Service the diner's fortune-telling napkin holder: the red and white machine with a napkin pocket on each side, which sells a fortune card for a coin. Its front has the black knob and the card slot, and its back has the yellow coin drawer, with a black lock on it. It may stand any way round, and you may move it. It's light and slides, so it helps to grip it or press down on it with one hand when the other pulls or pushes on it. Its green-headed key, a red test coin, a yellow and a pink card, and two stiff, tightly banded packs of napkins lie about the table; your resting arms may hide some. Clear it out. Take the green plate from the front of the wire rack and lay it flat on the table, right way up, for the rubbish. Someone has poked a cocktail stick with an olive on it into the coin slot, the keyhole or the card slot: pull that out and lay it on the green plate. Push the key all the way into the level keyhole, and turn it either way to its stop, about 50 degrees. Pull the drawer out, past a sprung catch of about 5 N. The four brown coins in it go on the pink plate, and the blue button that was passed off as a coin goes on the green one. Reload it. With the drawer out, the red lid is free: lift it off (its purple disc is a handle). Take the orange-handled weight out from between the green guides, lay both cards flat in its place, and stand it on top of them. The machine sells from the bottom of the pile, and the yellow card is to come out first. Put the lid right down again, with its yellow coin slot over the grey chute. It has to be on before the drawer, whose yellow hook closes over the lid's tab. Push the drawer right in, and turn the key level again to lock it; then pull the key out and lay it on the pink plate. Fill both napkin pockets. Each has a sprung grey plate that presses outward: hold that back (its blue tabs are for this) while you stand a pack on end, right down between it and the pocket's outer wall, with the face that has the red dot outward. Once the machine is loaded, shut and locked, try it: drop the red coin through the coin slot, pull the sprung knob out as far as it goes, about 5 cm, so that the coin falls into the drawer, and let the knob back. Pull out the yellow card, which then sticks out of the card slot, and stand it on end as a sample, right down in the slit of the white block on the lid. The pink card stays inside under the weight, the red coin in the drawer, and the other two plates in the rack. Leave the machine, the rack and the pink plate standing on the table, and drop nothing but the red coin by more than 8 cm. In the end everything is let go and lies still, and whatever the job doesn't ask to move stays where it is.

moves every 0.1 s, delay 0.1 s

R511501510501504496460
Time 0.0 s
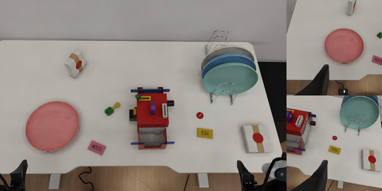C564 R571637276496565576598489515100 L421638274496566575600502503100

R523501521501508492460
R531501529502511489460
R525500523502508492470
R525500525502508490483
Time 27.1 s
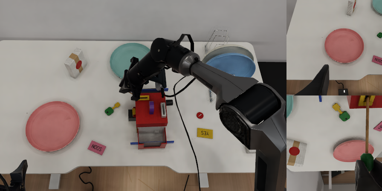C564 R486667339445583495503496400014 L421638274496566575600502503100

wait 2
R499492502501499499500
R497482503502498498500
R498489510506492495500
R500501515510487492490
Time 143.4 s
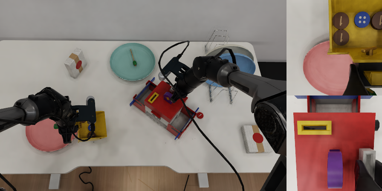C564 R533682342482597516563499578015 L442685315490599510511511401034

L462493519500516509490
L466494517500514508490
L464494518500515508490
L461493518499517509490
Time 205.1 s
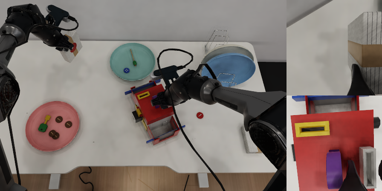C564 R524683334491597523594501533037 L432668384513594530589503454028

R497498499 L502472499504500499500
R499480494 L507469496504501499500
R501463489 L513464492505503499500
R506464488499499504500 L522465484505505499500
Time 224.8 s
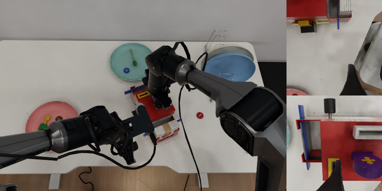C564 R515678335499600499539499408067 L495667296522597511539502408038

R503505499
R503503499
R502502500
R502501500
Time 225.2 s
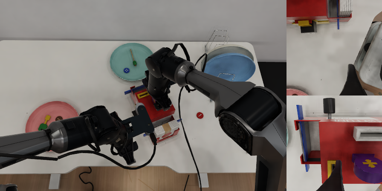C564 R515679335499600499539499408067 L495667296522597511539502408038

R502501500499501500460
R502501500499501500460
R501500500500500500460
R499500501500500500463
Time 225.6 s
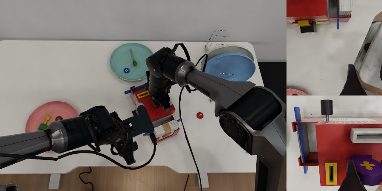C564 R515679334500600498539498408038 L495667296522597511539502408038

R499500501500500500463
R500500501500500500463
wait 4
R501500500500493500490
R502499499501485500490
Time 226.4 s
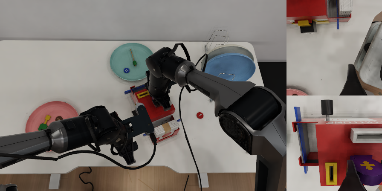C564 R515679335500600498539498408038 L495667296522597511539502408038

R504499499501479500490
R504500498501475500490
R504499497501472500490
R504499496500471499490
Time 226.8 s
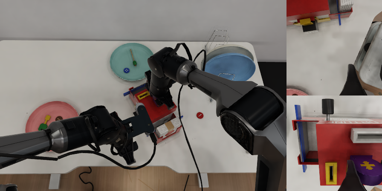C564 R516679335500600498552499415038 L495667296522597511539502408038

R505500496500470499490
R505499495501470499490
R505499495501471499490
R505500495500471499490
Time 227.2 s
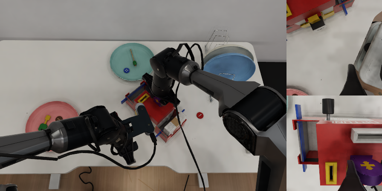C564 R517679334500600498575499434038 L495667296522597511539502408038

R506500495500471499490
R506500495500470499490
R506499495500470499490
R505499495501471499490
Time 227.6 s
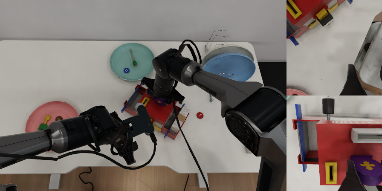C564 R518679334500600498588499452038 L495667296522597511539502408038

R505499495501471499490
R505499495500471499490
R505499496500470499490
R505499496501471499490
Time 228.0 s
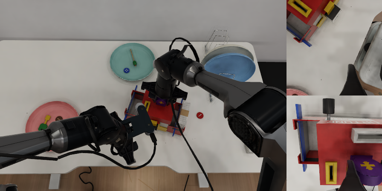C564 R519679333500600498598499480038 L495667296522597511539502408038

R504499495501471499490
R504499495501471499490
R504499496500470499490
R504499496500470499490
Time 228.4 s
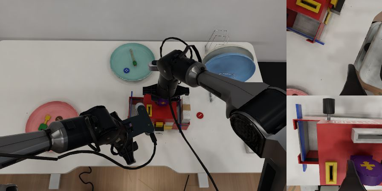C564 R520679332500600498600500502038 L495667296522597511539502408038

R504499496501471499490
R504499495501471499490
R503499495500471499490
R503499496500470499490
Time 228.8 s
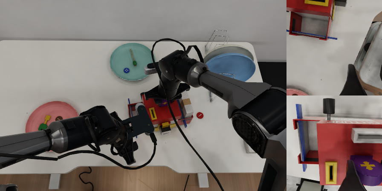C564 R521679332501600499596500528038 L495667296522597511539502408038

R503499496501471499490
R503499495501471499490
R503499495500471499490
R503499495500470499490
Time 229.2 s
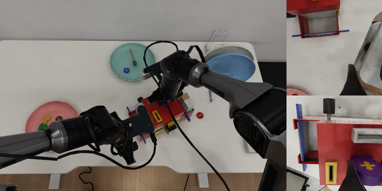C564 R522679331501600499584500554038 L495667296522597511539502408038

R503499495500470499490
R503499495501471499490
R502499494500471500490
R502499494500471500490
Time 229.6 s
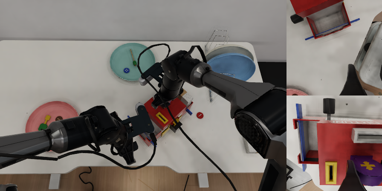C564 R523679331501600499570499572038 L495667296522597511539502408038

R501499494501470500490
R501499494501471500490
R500499494500471500490
R500499494500471500490
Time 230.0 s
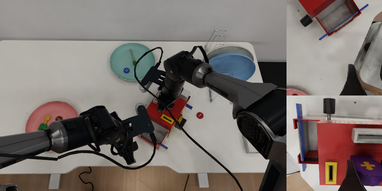C564 R525679330501600500546499589038 L495667296522597511539502408038

R500499494500471499490
R500499494500471499490
R500499493500471500490
R500499493500471500490
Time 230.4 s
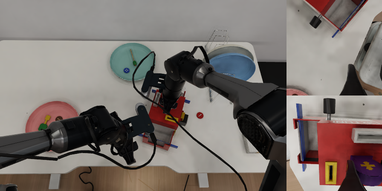C564 R525679330501600500525499597038 L495667296522597511539502408038

R500499494500478500490
R499499494500485500490
R499499494500491500490
R499499494500493500490
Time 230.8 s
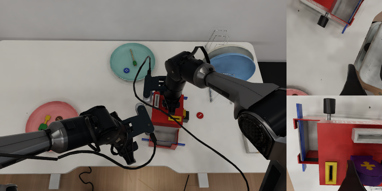C564 R526679329501600501509499600038 L495667296522597511539502408038

R499499495500493500490
R499499495500494500490
R499499496500495500490
R499499496500497500490
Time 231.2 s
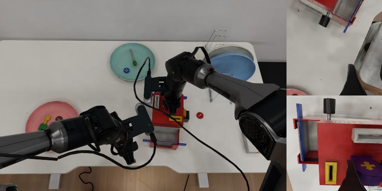C564 R526679329501600501505499600038 L495667296522597511539502408038

R499499497
R499499498
R499499499
hold
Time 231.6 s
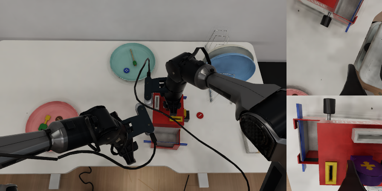C564 R526679328501600501503499600038 L495667296522597511539502408038

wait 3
R499500500500500500524
R499500500500500500524
R499500500500501500520
R501499502
R502499503500503500500
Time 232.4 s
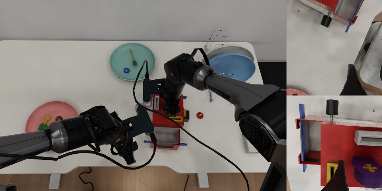C564 R525679328501600501500499600061 L495667296522597511539502408038

R502499502
R501499502
hold
hold
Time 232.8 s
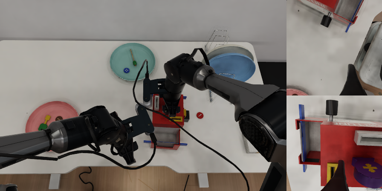C564 R525679328501600501501499600061 L495667296522597511539502408038

R502481501
R504462500
R518464498502504499500
R532474496504507498500
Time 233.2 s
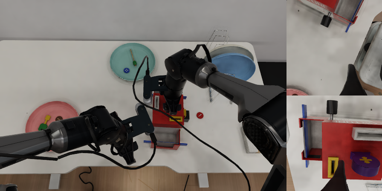C564 R526671328501600501502499600061 L495667296522597511539502408038

R530489497503507497500
R534500496503507496500
R538506495503507496500
R543508495504509496500
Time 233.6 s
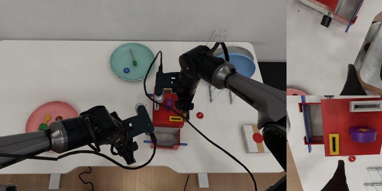C564 R536668326504600503510496599061 L495667296522597511539502408038

R532506498505506498500
R531505499505506498539
R535505498505507497539
R541507497506509497524
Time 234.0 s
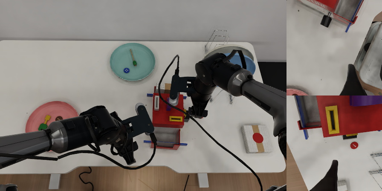C564 R549670324509599507519492598094 L495667296522597511539502408038

R532506498505506497506
R532506498505506497500
R535506498505507497500
R541507496506508497500
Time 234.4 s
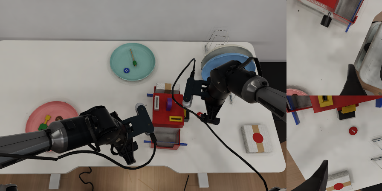C564 R561673323513599510528487595099 L495667296522597511539502408038

R532505498505506498500
R532505497505506497500
R535506497505506497500
R541507495505508496500
